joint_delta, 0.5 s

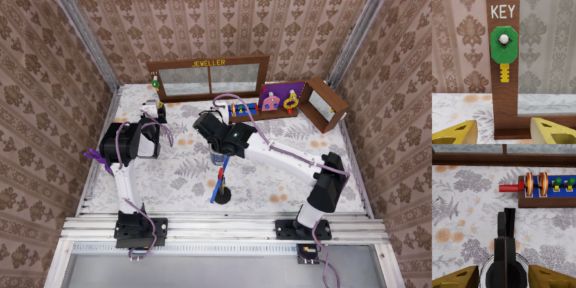R joints 58 95 90 -46 37 39, 303 6 254, 76 12 -64, 13 -99 -2, 32. L joints -6 124 47 80 -6 1, 520 299 125, 100 6 5, 6 -100 1, 35. Camera -172 -22 947, 50 4 -86, 2 -100 -4

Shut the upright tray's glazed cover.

R504498508481503504502 L500500500500500500499
